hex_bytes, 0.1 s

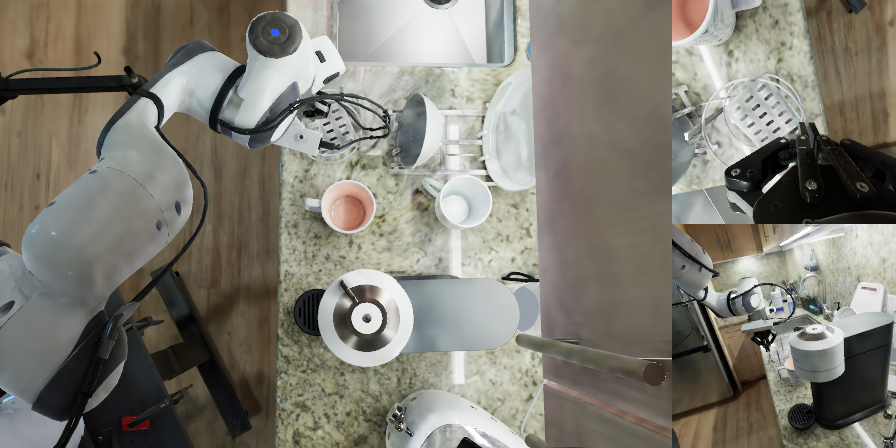R -65 1034 332, 1 100 1, -96 1 29, 7. Camera 1132, 1 99 12, 100 -1 0

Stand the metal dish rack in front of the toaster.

88B825746809805881FFF
